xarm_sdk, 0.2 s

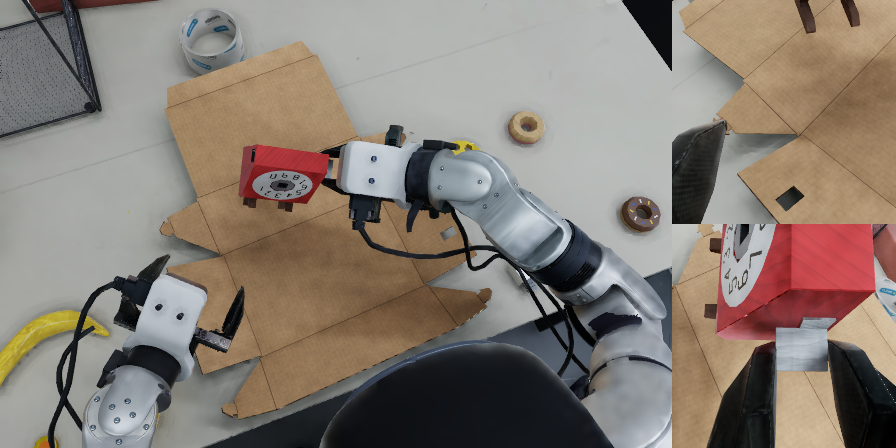R 353 -44 134, 60 68 -43, 80 -44 42, 21. L 292 120 108, 73 -52 -44, -65 -73 -22, 81. Camera 94 45 674, 34 -13 -93, -36 -93 0
right.set_servo_cartesian([352.7, -44.0, 133.8, 135.4, -53.3, 99.5])
right.set_gripper_position(215)
left.set_servo_cartesian([292.1, 119.5, 107.6, -153.2, -60.2, -65.5])
left.set_gripper_position(837)

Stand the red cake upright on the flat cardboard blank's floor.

right.set_servo_cartesian([352.8, -44.2, 133.7, 135.4, -53.3, 99.6])
right.set_gripper_position(0)
left.set_servo_cartesian([295.5, 67.0, 120.5, -121.8, -70.2, -88.2])
left.set_gripper_position(850)
